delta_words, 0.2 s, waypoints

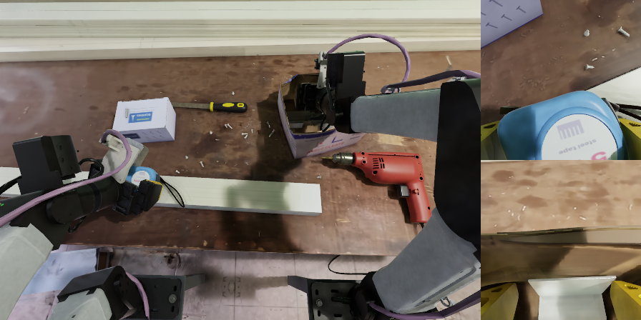R 188 505 417, 0 67 75, 100 0 0, 66. L -230 482 173, 25 82 52, 90 0 -44, 73. Camera 552, -2 91 41, 100 3 0

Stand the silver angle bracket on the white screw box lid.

R right 2 down 5 near 3 tipnear 1 close 1 L right 1 down 4 near 4 tipnear 1 close 5
